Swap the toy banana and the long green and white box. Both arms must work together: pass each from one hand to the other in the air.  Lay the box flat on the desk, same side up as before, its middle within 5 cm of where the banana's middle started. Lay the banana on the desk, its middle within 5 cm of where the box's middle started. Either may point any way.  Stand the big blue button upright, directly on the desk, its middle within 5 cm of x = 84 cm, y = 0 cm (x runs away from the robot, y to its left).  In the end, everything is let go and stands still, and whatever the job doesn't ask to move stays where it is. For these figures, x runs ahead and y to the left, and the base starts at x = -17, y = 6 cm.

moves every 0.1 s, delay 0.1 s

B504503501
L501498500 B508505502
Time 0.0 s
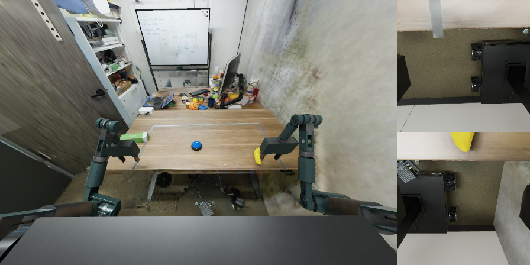C545 R603648340501600498600499501080e612631279 L394650339499600498600500498080e388632277 E500545

L501498500 B512508502
B515510502
B516511502
B516511502
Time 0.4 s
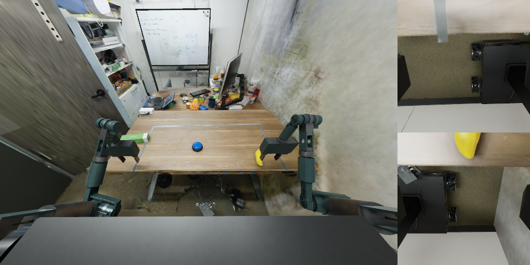C545 R605648346501600498600499503080e615631284 L396650341499600498600501500080e391633279 E500545

B516511503
B516511503
B516511503
B516511503
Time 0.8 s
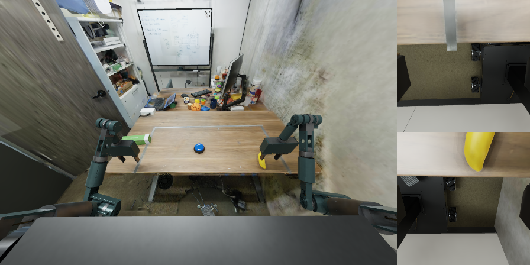C545 R604647340501600498600499502080e614630278 L395649336499600498600501499080e390632274 E500545

B516511503
B516511502
B516511503
B516510503
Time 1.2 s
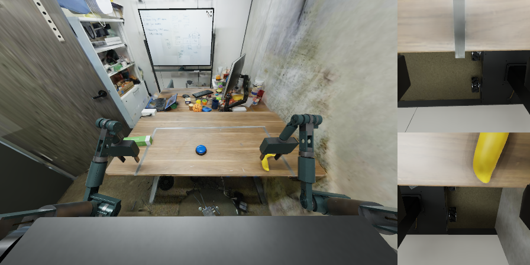C544 R603642341501600498600499501080e612625280 L394644340499600498600501498080e388627278 E500545

B516510503
B516510503
B516511502
B516511502
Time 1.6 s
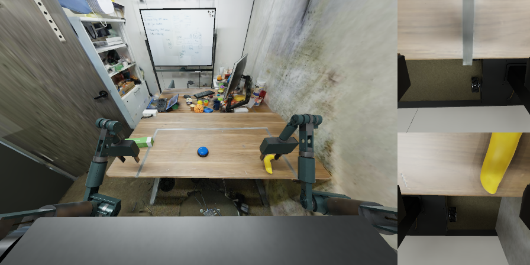C545 R604648342501600498600499501080e613631281 L395650341499600498600501498080e389632279 E500545

B516511503
B517511503
B517511503
B516511503
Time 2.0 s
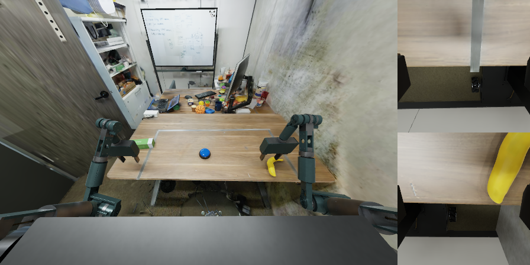C545 R606650342501600498600499501080e614634280 L396653341499600498600501498080e390635279 E500545

B516511503
B516511502
B516511502
B516511503
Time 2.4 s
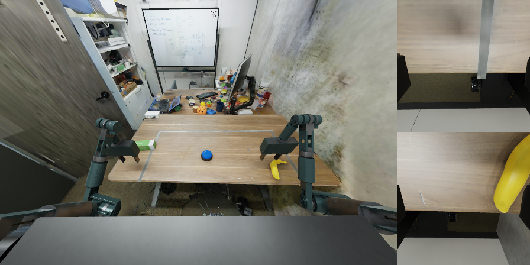C544 R602645345501600498600499503080e612628284 L393647341499600498600501500080e388629279 E500545

B516510503
B516510503
B516510503
B516511503
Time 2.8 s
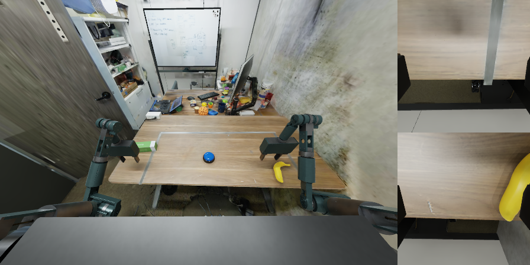C544 R604647344501600498600499501080e613630282 L395649344499600498600501498080e389631281 E500545

B516511502
B516511502
B516511503
B516511503
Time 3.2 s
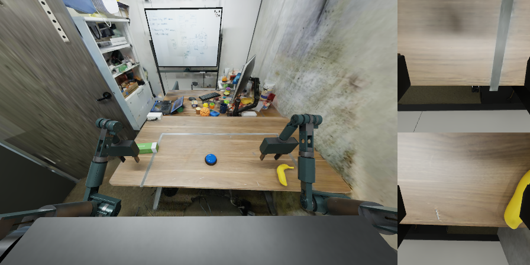C545 R601651347501600498600499502080e611635286 L392654344499600498600501499080e387636281 E500545

B516511503
B516511503
B516511503
B516510502
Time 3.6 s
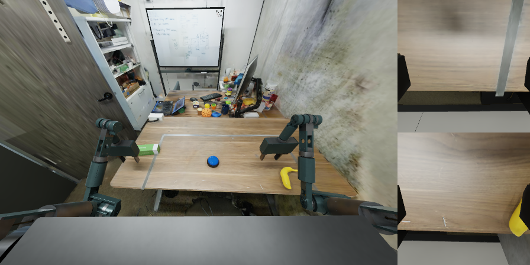C545 R604650342501600498600499501080e613634280 L395653340499600498600501498080e389635278 E500545

B516510502
B516510503
B516511503
B516511503
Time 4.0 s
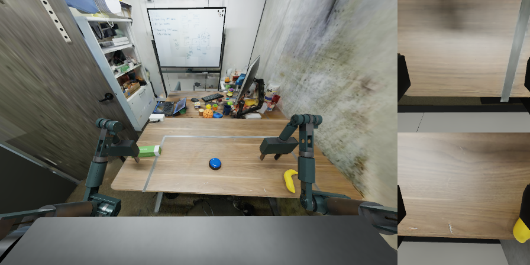C545 R603649341501600498600499500080e611632279 L394651342499600498600501497080e387634279 E500545

B517510503
B517509502
B518508502
B518508503
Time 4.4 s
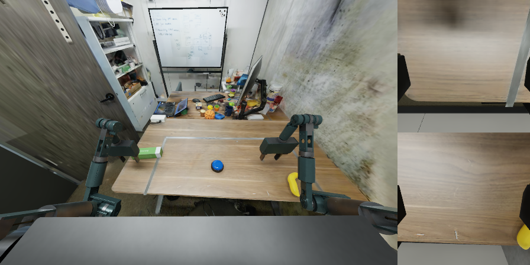C545 R605647345501600498600499503080e615630284 L396649341499600498600501500080e391631278 E500545

B518508503
B518508503
B518507503
B518507502
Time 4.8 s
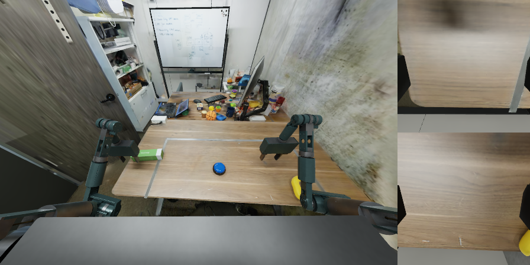C545 R604649342501600498600499500080e613632280 L395651343499600498600501497080e389633281 E500545

B518507503
B518507503
B517508503
B517508502
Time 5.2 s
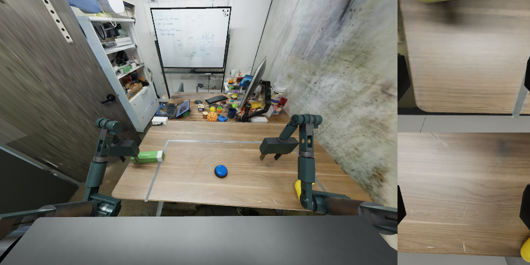C545 R604643343501600498600499501080e613626281 L394645342499600498600501498080e388628279 E500545

B517508502
B518507503
B518507503
B518507503
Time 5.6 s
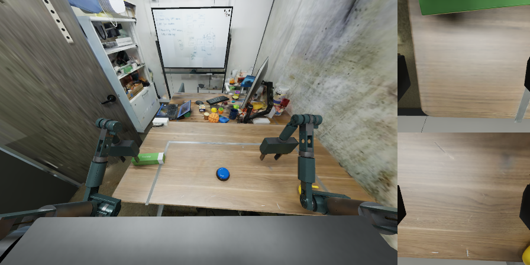C545 R604648344501600498600499502080e613631282 L395650341499600498600501499080e389633278 E500545

B518507503
B518508503
B518508503
B518508502
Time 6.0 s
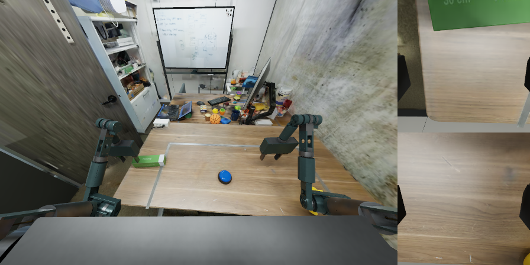C545 R604647343501600498600499501080e613630281 L394649341499600498600501498080e388632279 E500545

B518507502
B518507503
B517507503
B517507503
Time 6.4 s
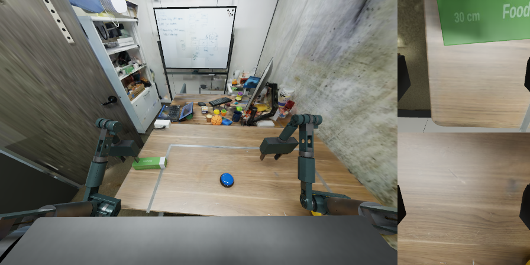C544 R604647344501600498600499501080e614630283 L395649342499600498600501498080e389632280 E500545

B517508503
B518508503
B518508502
B518507502
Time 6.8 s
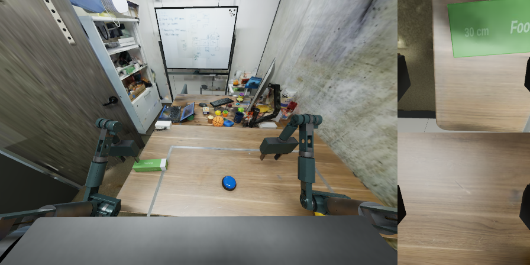C545 R602650343501600498600499500080e610633281 L393652344499600498600501497080e386634282 E500545

B513505502
B509503501
hold
hold
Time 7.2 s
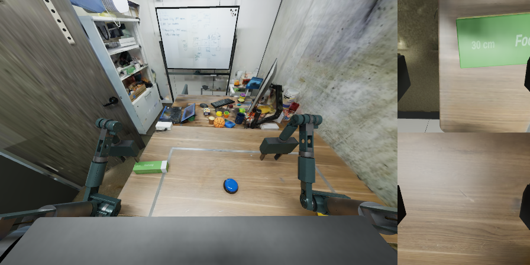C545 R602648344501600498600499502080e612631282 L393650340499600498600501499080e388632278 E500545

hold
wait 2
R503502498500502500500e501501498
R512506494499506502500e503504493
R524512487497511503500e506506488
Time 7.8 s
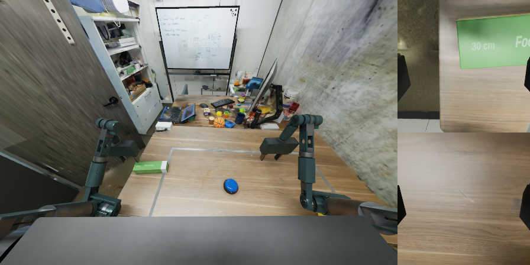C545 R604648343499600498600501499080e613632280 L393650340499600498600501499080e388632278 E500545

R535517480496516504500e509509482
R543519474495519504500e512510477
R551520467495523504500e514510473
R556520461495525503500e516510469
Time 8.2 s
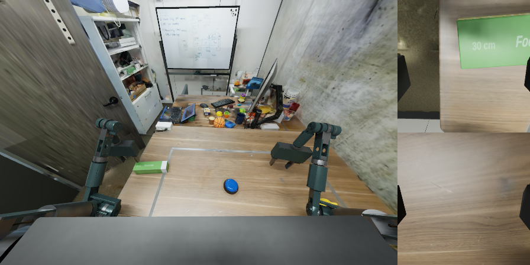C545 R622656332492599492595506470080e617635271 L393650340499600498600501499080e388632278 E500545

R559518455495526502500e517508467
R559513451496526501500e517507466
R558509449497524499500e517505466
R553504450498522498500e517503468
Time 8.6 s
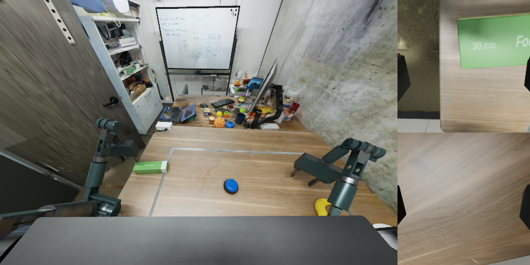C545 R645662315487599491579505439080e624638259 L393650340499600498600501499080e388632278 E500545

R546500454498520497500e515501471
R538498461499517497500e513499476
R528497471499512498500e510499482
R516498483499507499500e506499490
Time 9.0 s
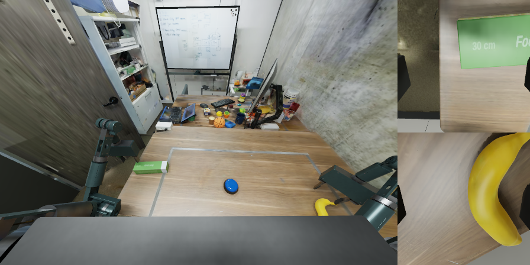C545 R664662297488599492560501420080e630639248 L393650340499600498600501499080e388632278 E500545

R505499494e501500496
hold
hold
hold
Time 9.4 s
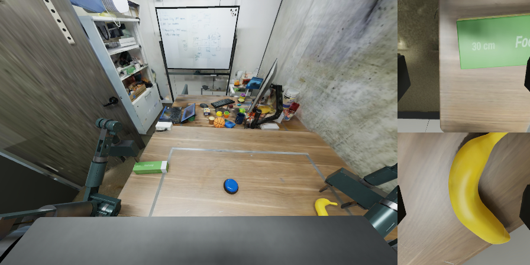C545 R666661294488599492556500417080e631638246 L393650340499600498600501499080e388632278 E500545

hold
Le500500500
L501500501500498500500e499500500
L502500502500495500500e499500501
L503500502501493500500e498500500
L504501502501491501500e497500500
L504501502501489501500e497499501
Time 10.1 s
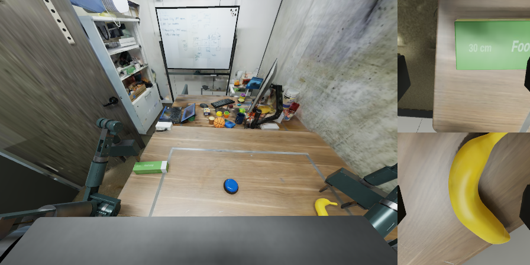C545 R666661294488599492556500417080e631638246 L394650341499600498600501508080e387632278 E500545

L505501503501488500500e496499501
L506501503501486500500e496498502
L506501503501484501500e496498502
L507502503501484500500e495498502
